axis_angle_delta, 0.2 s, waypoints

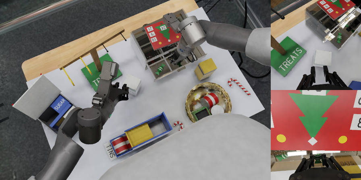R 394 -282 55, 5 0 -100, 0 -100 0, 16. L 373 -37 146, 45 -53 -72, -64 -75 15, 20. Camera 123 31 1012, 24 -12 -96, -44 -90 0

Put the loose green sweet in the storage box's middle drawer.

right position: 0.2 -0.1 0.1; rotation: -0.45 -0.50 0.74 0.3; gripper: 0.0
left position: -0.2 -1.2 0.0; rotation: 0.34 -0.46 -0.82 6.0; gripper: 1.9
